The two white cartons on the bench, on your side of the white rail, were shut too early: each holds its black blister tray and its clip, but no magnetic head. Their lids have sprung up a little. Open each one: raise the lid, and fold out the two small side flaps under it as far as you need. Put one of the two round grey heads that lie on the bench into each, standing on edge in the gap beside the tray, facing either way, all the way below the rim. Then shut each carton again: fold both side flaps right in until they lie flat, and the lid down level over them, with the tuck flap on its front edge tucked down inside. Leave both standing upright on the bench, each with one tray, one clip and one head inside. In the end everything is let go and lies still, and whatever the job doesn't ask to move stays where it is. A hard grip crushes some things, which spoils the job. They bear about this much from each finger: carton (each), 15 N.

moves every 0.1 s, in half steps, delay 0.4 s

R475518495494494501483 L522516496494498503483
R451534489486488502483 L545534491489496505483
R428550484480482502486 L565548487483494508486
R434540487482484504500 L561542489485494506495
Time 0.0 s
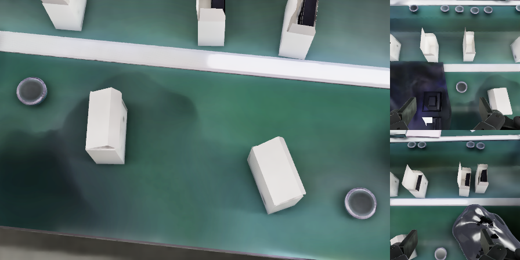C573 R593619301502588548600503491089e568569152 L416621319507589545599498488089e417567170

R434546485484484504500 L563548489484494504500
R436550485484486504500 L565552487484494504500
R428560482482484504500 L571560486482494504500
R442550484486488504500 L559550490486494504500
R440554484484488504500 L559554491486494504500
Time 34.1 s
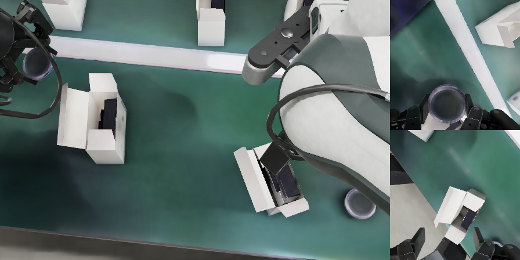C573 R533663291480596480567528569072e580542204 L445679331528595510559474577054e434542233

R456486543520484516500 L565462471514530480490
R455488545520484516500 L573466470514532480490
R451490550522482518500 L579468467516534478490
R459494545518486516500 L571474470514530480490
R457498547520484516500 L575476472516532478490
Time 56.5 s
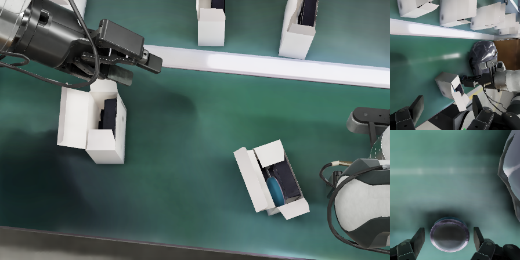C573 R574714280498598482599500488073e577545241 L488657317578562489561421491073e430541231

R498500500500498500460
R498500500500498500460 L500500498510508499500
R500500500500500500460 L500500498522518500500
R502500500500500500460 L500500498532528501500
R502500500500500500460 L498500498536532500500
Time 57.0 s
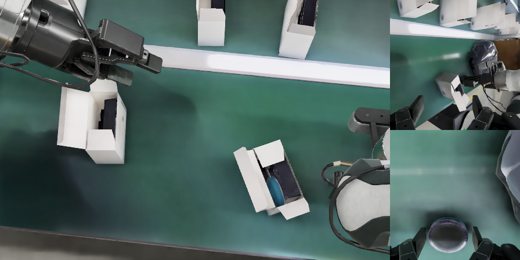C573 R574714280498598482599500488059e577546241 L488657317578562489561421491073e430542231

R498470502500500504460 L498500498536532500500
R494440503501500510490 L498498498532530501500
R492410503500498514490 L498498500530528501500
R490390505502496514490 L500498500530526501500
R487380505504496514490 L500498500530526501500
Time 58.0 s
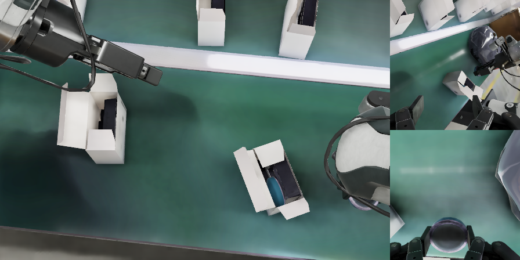C573 R571700283487598482599510488054e567542225 L488656316575566488553431451073e431542228

R428412522503498524490 L502504496528526501500
R420418523503498524490 L501504494528526501500
R414426527503496524490 L499504494528526501500
R409432528503496526490 L499504492526526501500
R407436530503498526490 L499506492526526501500
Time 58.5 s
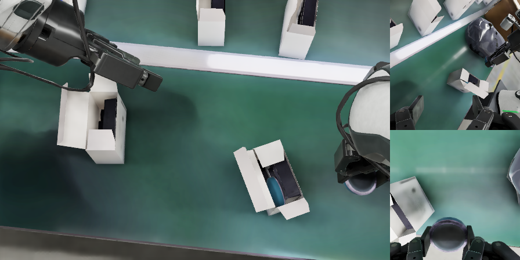C573 R563683287478596484597521489054e561541209 L489656316573568489545440433073e431542226

R403442531501498526490 L499506494528526501500
R401446531501498526490 L501508494528526501500
R399452533501498528490 L501508494528526501500
R395460534501498528490 L501508494528524501500
R393468536499498528490 L503508494528524501500
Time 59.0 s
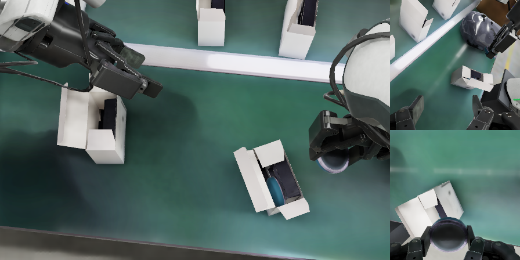C573 R549673293467593485594532490054e560542206 L490656315571569489534452419073e432542224

R391472536499496528490 L503506494528524501500
R416480525498496522490 L504506496520518500500
R416484527498496522490 L506506495520518500500
R411486530499496524490 L506506497522520500500
R397486535499496528490 L508508497524522499500
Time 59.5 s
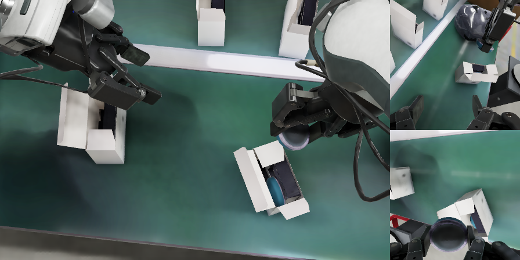C573 R533666300455589487589544491054e562541208 L490657314569572491522467408073e432542221

R390492540501496530490 L510510497526522499500
R390498542501496530490 L510510497526522497500
R398504541503498528490 L510510497524522497500
R417506535503498524490 L508508499520516498500
R427508528503498524490 L508508499518514498500
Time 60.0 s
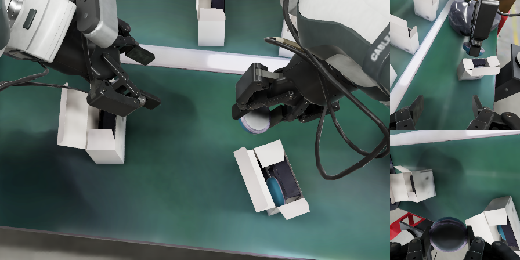C573 R519664305445583486584554491054e563541216 L491658314567574492511479403073e432543220

R436510523504498522490 L510508499516512496500
R442508520504498522490 L510508499516512496500
R450508518504500520490 L508506499514510496500
R456506517504500518490 L506506499512510497500
R459504515504500516490 L506506499510508497500e493498507
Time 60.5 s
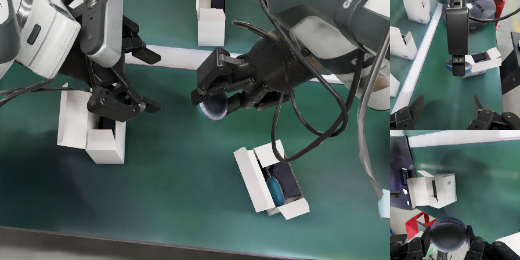C573 R506666310435575486576564492054e565542226 L492659313566575493501490400073e432543219

R461502514504500514490 L506506501510508497500
R461500512504500514490 L506506501508506497500
R461500512505500513490 L506504501508506495500
R465498512505500511490 L504504502506504495500
R471496511505500510490 L502504502504504496500
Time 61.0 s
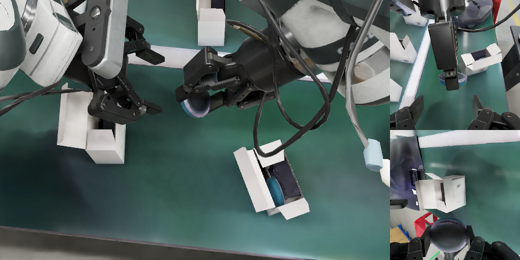C573 R501668311430570485571570493054e566543233 L493660313566575495496497400073e432543219

R477494509505500508490 L502502502504502496500
R481492508505502506490 L502502504
R481492506505502506490 L502502504
R483492506505502506490
R484494504
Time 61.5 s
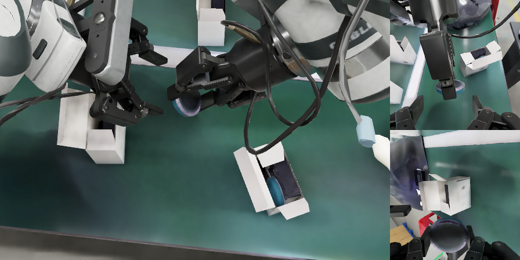C573 R498669312427567485568573493054e566544236 L493660313565576495493499400073e432543219

R492496503
R498498502
hold
hold
hold
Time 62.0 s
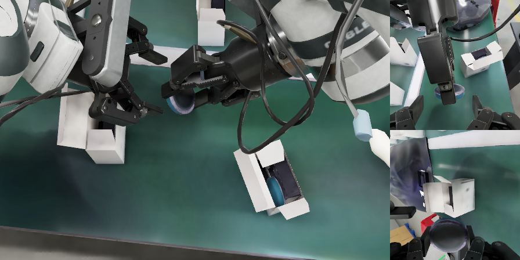C573 R496668313426566487567574494054e566544236 L493660313566575496493501400073e432543219

L502498502
L502496502
L502496502
L502498502
hold
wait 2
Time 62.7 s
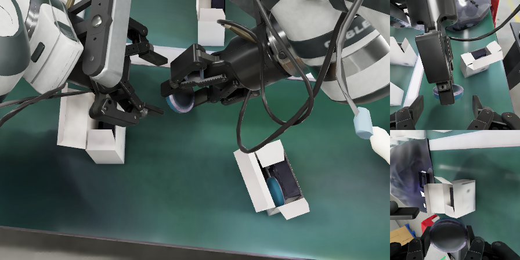C573 R496668313425565488566575494054e566544236 L493660313567574496493501400073e431542220

L510510501
L516520500
L518524500
L520526500
L518524500
L518522502
L518520500
L514516500
L514514500
L514516500
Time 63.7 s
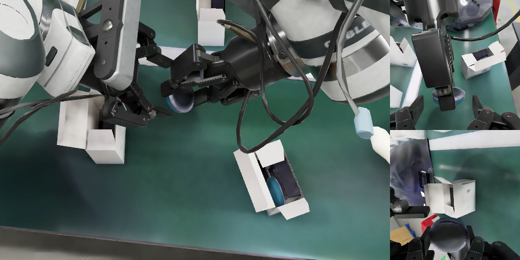C573 R496668313425565488566575494054e566544236 L496664313567574496494500400073e431542224

L512512501
L508510499
L506506499
L504504500
L504502500
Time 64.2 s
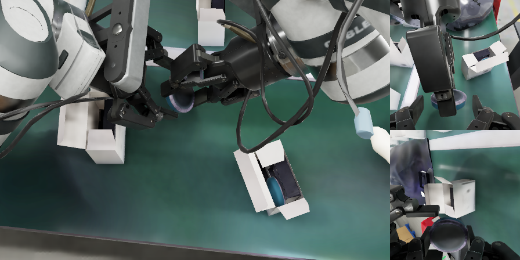C573 R496668313425565488566575494054e566544236 L498666313567574496494500400073e431542227

L504502500
hold
hold
hold
hold
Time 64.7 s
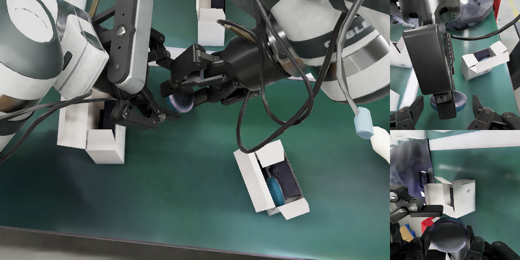C573 R496668313425565488566575494054e566544236 L499667313567574496493500400073e431542228

L496500502
L496500502
hold
hold
hold
L502500498498502500460
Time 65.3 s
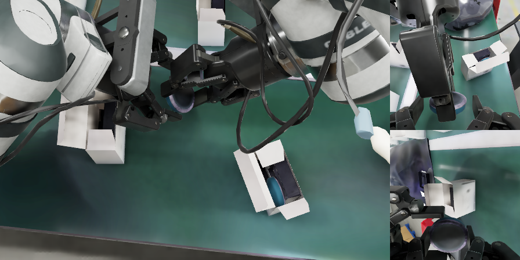C573 R496668313425565488566575494054e566544236 L499667313567575496493501400073e431542228

L502500498498502500460
L500500498498500500460
L500500498498500500460
R498498498 L498500500500500500460
R496498498 L496500500500500500460
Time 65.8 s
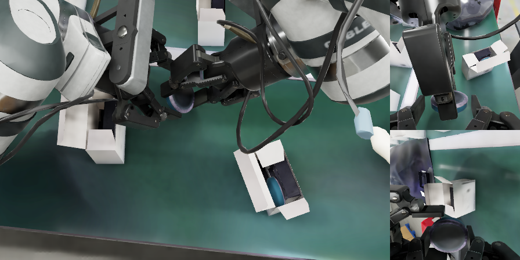C573 R496668313425565487566575494054e566544236 L499667314567575496493500400060e431542228

R496498498 L496500500500500500460
R496498498
R496498498
R498498498
R498498498
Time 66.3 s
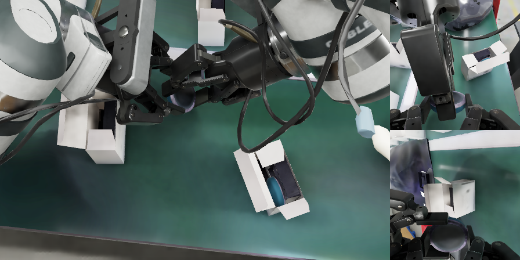C573 R496668313425565488566575494054e566544236 L499667313567574495493500400052e431542228

R498498498
R498498498
R498498498
R498498498
R498498498498498498519 L498500498
R498500498498498498519
R512486497498498500519
R530474501500502498512 L500500498
R557456506 L503500494
R579440507502506498500 L503500494
R575450504499516490500 L473504495500500514490
R562468499494524483500 L443508496501500526490
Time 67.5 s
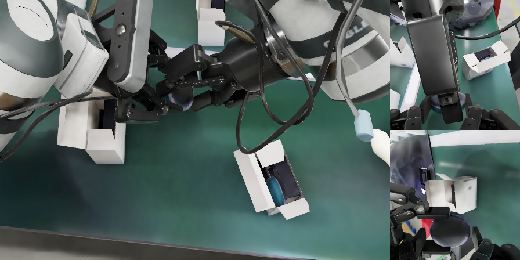C573 R495667311425565485566575495073e566543234 L498667314567574496494500400052e431542228

R545486491494528479500 L428506500499496532490
R540496482491530475500 L410502506502492538490
R544504481491534471500 L402500507503490542490
R545508485495532470500 L412500506504490540490
R552510480495536468500 L410502504505488544490
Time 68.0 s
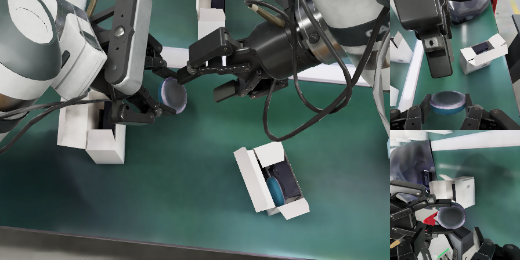C573 R504659312427567487568573489073e565542226 L493668313560579494490499400052e431542227

R557512474494540466500 L406508502503488550490
R552512480497534472500 L428508502504490540490
R559514471497536470500 L432518503505490544490
R565516467494540466500 L434528503505490548490
R576520458492544463500 L440552505506488556490
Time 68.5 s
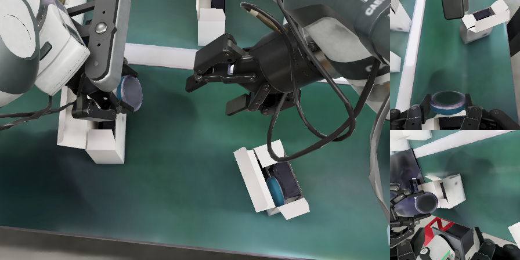C573 R508659308435575492574561472073e562541214 L477670314539592495493498400052e434543220

R579522451494546460500 L453570507506488558490
R585524448494548460500 L475556507506490540490
R587526446496548460500 L493536507504492522490
R589528448496548460500 L503516508505494508490
R589530450496548460500 L503506510504494502490
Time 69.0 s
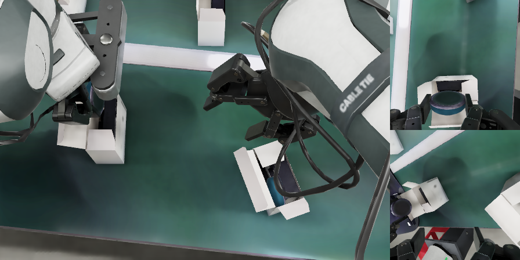C573 R515661300448585496576544452073e558543199 L464676314509600497496498400052e439544218

R585532452496548460500 L505502510e495498511
R582534455494548460500 L505504508
R576536458494548462500 L505504506
R568536462492544465500 L506504501
R554524476495534474500 L504502500
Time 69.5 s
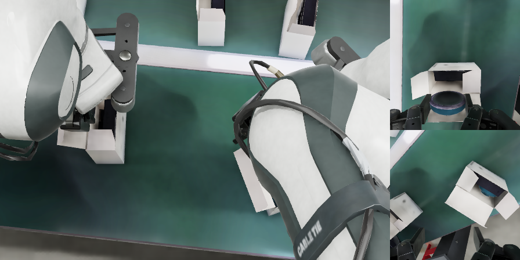C573 R526667288467595499568523431073e552550182 L463680314500600499498499400052e442545220

R544524483495530476500
R537522490496528478500
R531522491496526478500e455522495
R526518495496522484500e459520496
R522514500496520486500
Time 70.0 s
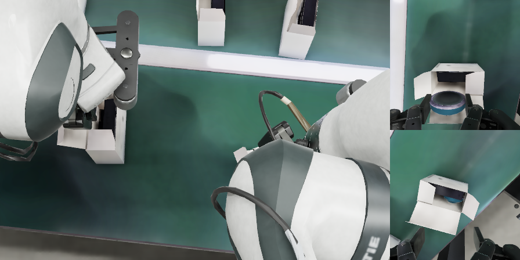C573 R535674280486599498553506416073e547556173 L463681315500600500500500400052e441545222

R517512504499518488500
R511512507497518488500
R507512507497518488500
R505512508497516488500
R501510510497514490500
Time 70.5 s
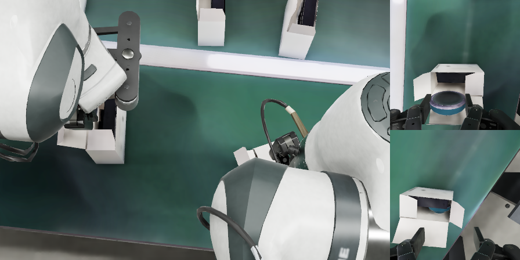C573 R539678277497600495542497409073e542558172 L463681315500600500500500400052e441545222

R499506510497508494500e474502519
R495502511e480500516
R495500511
R493498513
R493498513
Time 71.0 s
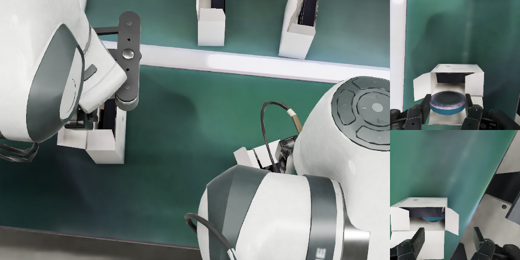C573 R541681276504600494534493406073e538560173 L463681315500600500500500400052e441545222

R493498511
R493500507
R494502503
R496502500
hold
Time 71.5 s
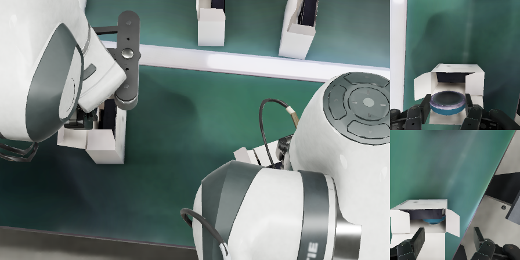C573 R541681278505600493533492406073e537560175 L463681315501600500500500400052e441545222

hold
hold
hold
hold
hold
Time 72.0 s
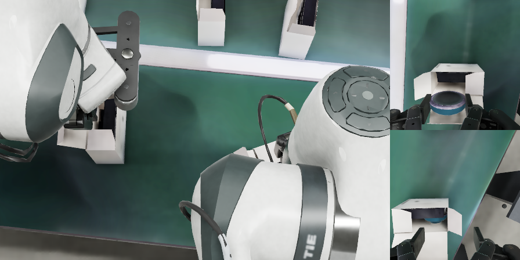C573 R541681278504600493532492406073e536559176 L463681315500600500500500400052e441545221

L500510502
L499520506500502500490
L499528506
L503536508
L507538505
L511538507
L513532505
